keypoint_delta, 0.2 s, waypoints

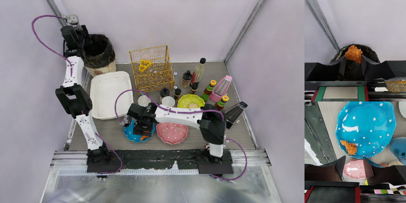R -53 774 266, -30 95 3, 3 -2 100, 60. L -428 504 763, -17 6 98, 99 1 17, 50. Camera 849, -2 86 51, 100 3 0

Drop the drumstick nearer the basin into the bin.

R491506497497496485491502494 L502504508517490507468491493
